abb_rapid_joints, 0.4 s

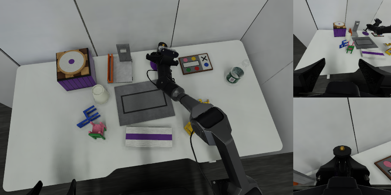R joints 24 147 -107 60 -33 -28, 643 -121 98, 97 -7 -25, -15 -93 -32, 17. L joints -4 0 -26 -2 63 0, 106 289 219, 84 -9 -54, -8 -100 4, 100. Camera 109 12 860, 36 -4 -93, -12 -99 0
T_ROB_R: MoveAbsJ [24.4,146.6,-107.0,59.5,-33.0,-28.1], vmax, fine, tool0;
T_ROB_R: g_MoveTo 17.3;
T_ROB_L: MoveAbsJ [-3.8,-0.4,-26.4,-2.2,63.4,0.2], vmax, fine, tool0;
T_ROB_L: g_MoveTo 99.8;

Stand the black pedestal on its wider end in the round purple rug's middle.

T_ROB_R: MoveAbsJ [29.5,152.4,-111.0,66.6,-49.2,-45.5], vmax, fine, tool0;
T_ROB_R: g_MoveTo 2.8;
